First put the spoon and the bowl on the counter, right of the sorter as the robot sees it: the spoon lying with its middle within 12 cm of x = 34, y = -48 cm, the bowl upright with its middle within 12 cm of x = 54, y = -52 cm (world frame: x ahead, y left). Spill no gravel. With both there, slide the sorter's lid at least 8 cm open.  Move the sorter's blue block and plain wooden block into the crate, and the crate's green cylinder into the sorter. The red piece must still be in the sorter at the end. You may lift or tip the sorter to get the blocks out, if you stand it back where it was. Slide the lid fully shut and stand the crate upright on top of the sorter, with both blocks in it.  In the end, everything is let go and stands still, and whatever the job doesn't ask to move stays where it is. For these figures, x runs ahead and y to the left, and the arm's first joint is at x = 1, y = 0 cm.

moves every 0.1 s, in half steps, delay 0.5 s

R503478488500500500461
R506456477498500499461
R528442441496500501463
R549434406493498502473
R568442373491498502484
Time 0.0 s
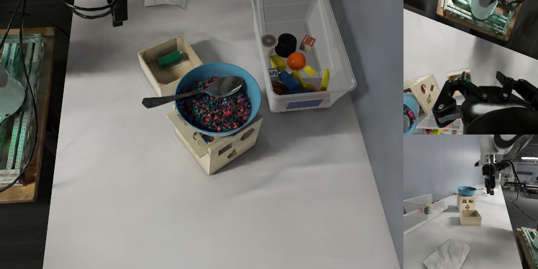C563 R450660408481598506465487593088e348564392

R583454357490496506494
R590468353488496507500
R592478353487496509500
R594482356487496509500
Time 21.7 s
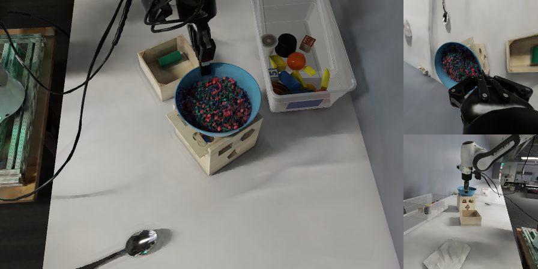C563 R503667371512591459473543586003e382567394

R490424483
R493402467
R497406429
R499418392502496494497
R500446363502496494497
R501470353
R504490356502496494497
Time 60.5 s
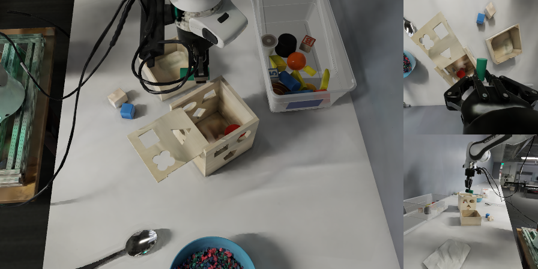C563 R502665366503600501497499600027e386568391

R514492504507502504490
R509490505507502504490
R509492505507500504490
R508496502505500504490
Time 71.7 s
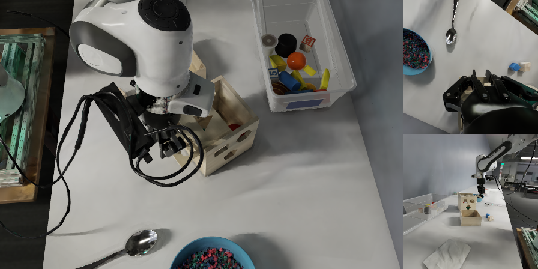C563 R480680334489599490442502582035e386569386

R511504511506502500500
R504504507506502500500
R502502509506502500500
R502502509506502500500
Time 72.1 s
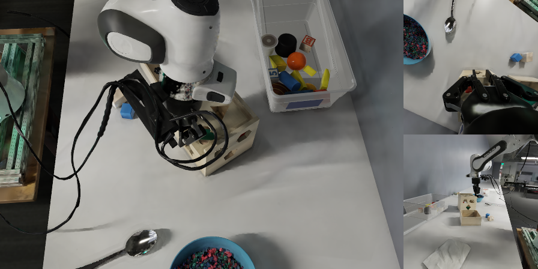C563 R489680340488599489443502582035e392571387

R502502507506502500500
R501502502
hold
hold
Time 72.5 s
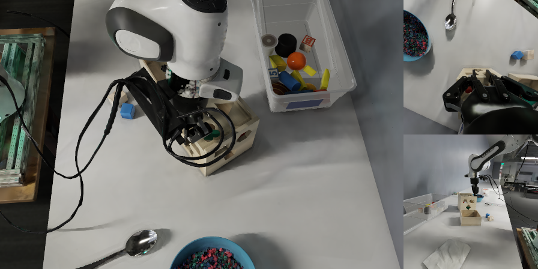C563 R491680341488599489443502582035e394572387

hold
hold
hold
hold
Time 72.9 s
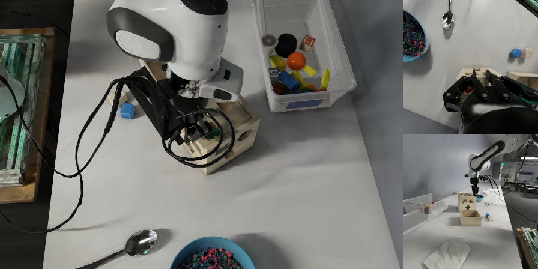C563 R491680342488599492444500583035e394572387

hold
hold
hold
hold
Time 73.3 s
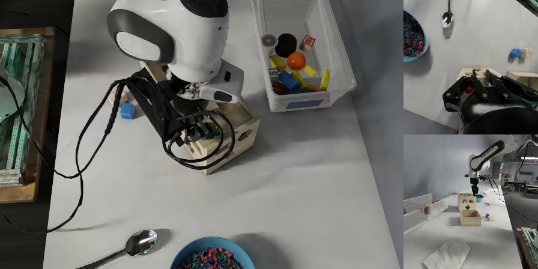C563 R492681342488599492444500583035e394572387

R486472498500500500513
R472444495500502500513
R449424519501518496511
R429412547500536492500
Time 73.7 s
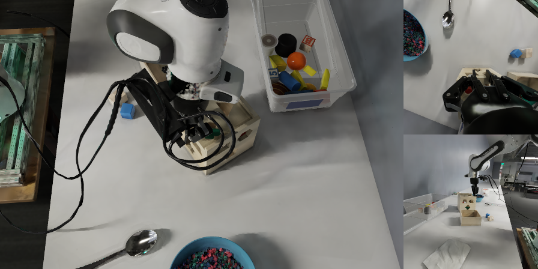C563 R492681341488599492443500582035e394572387

R404452579501558488500
R382500605502570486500
R365548621502576486500
R362578624500578484500
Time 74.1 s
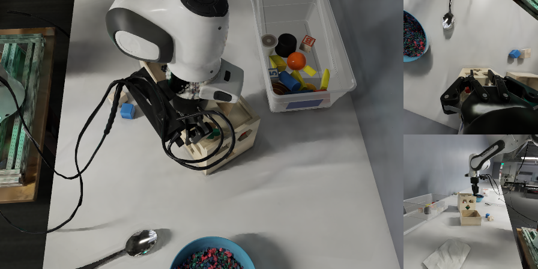C563 R491678341488599493444499583047e392571387

R371590614498570483500
R381590602498564483500
R402580579498548485500
R420570559497536487500
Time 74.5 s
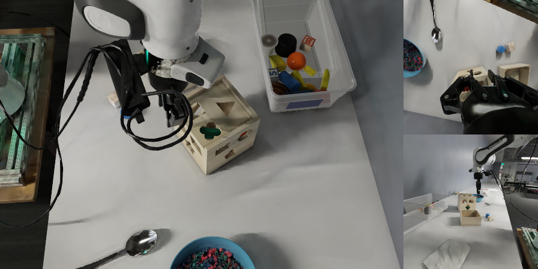C563 R482671350490599498467499594048e380567388

R444544537497522489500
R465522522496514491500
R480506511496510491500
R490498508496506493500
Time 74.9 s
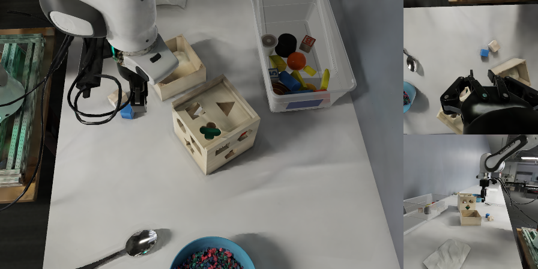C563 R466684365494600501499499600048e366564389

R490496506496506493500
R490498506495504495500
R490498506497504495500
R492498506
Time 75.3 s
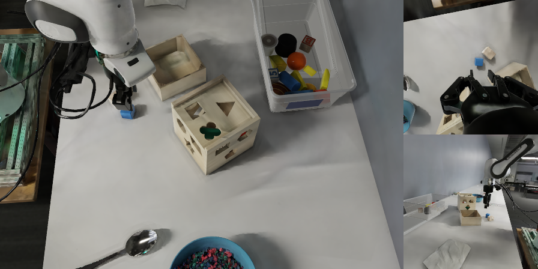C563 R459691370497600502510499600048e361563390

R495498505
hold
hold
R503502497
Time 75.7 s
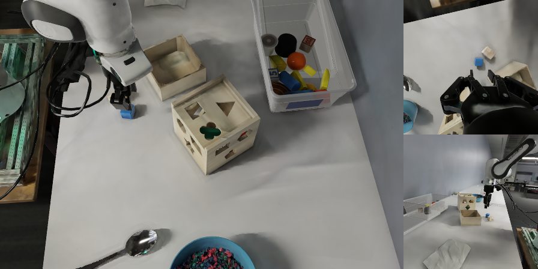C563 R458691370499600501512499599048e360563390

R503502497
R503502497
R503502497
R504502499
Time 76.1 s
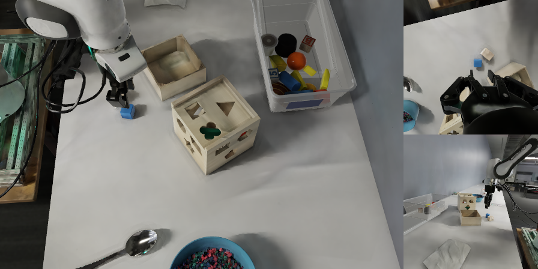C563 R457691371500600500513500599048e357563390

R504502499
R504502499
R505502497
R503502497
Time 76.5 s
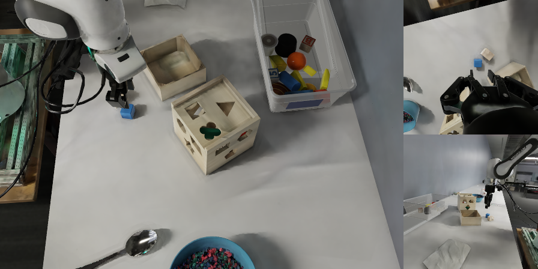C563 R457691371500600501513499599048e357563390

R496522499499504502500
R490542499499510502500
R485560500500510500500
R483574502500510500500
R482570503500508500500
R486562505500506500500
R486550505
R486542505
R488528505
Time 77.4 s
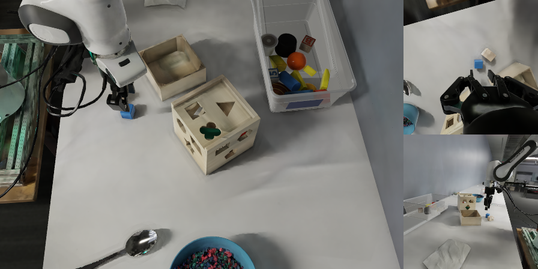C563 R457696371500600500515500599048e360563390

R490518506
R492508506
R494504507
R494502507
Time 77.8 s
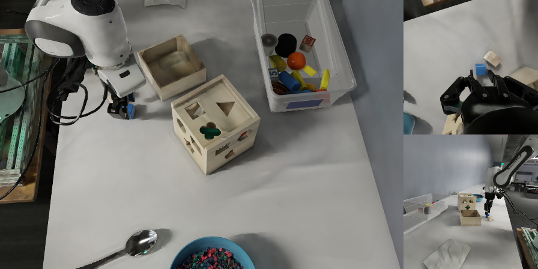C563 R455704371500600499516501599048e366564390

R494502507
R494502507
R495500505
R496498505
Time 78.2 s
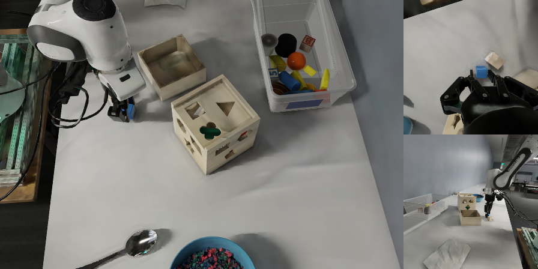C563 R455707371499600499516501599048e369564390

R497496503
R499496502
R499496502
R499496502
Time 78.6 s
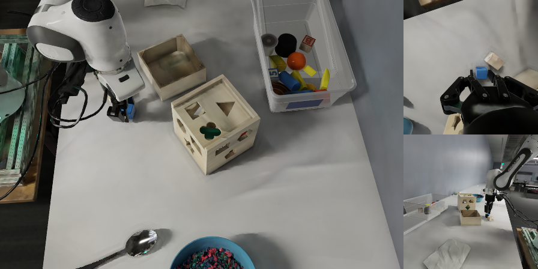C563 R454708371500600499517501598048e369564390

R499496502
R499496502
hold
hold
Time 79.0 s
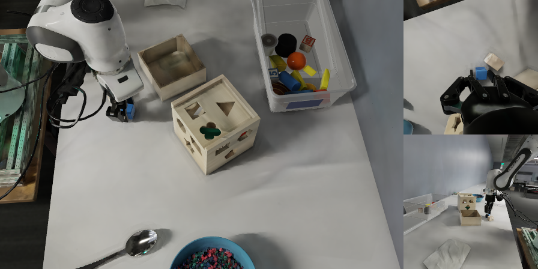C563 R454708371500600500518500598048e369564390

hold
hold
hold
hold
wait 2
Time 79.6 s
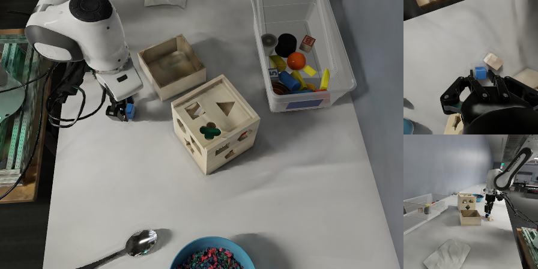C563 R454707371500600500518500598048e368564390

R499500498499500502460
R499500498499500502460
R499500498499500502460
R499500498499500502466
R499500498499500502471
R499500498499500502471
R499500498499500502471
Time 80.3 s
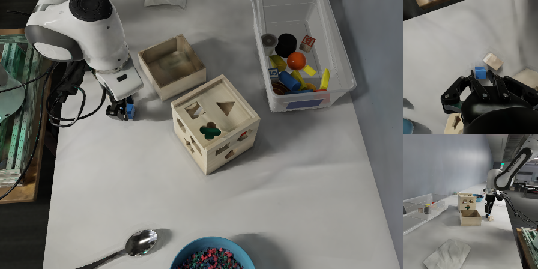C563 R454707372500600500518500598040e368564390

hold
hold
hold
hold
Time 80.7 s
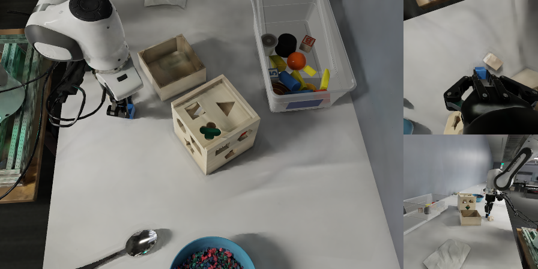C563 R454707372500600500518500598029e368564390

R496470499
R491440502
R515400521501486498490
R539370540499474496490
R574374572500456494490
R598390597499440496490
R616424615499428498490
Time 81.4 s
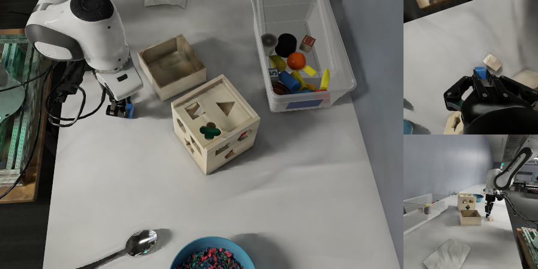C563 R453707372498600500518500598029e367564390

R628452624500422500490
R631482619502426501490
R633502613503430503490
R609528588503444505490
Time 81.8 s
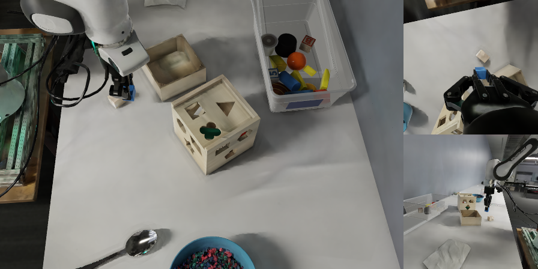C563 R458690378499600500507500600029e359563391

R587546567503456505490
R557544541503472503490
R539532523504484501490
R527518514502490499490
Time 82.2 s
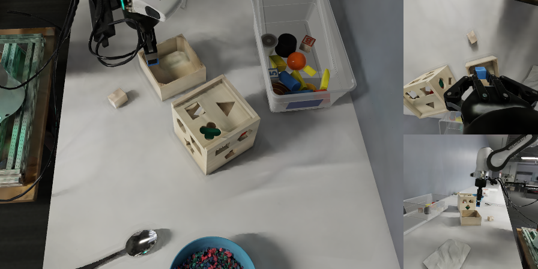C563 R473680395501600499471502596029e363564393

R523508513503494497490
R520506512503494497490
R520506512503494497490
R518508511503496497490
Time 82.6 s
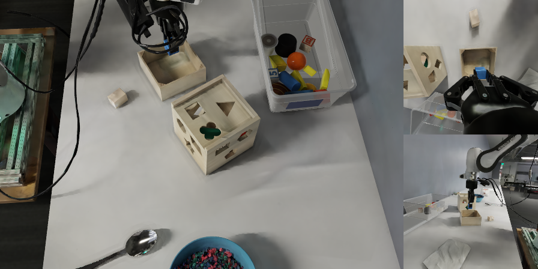C563 R483684404499600499453501588029e376565395

R515510506
R510508503
R506506500
hold
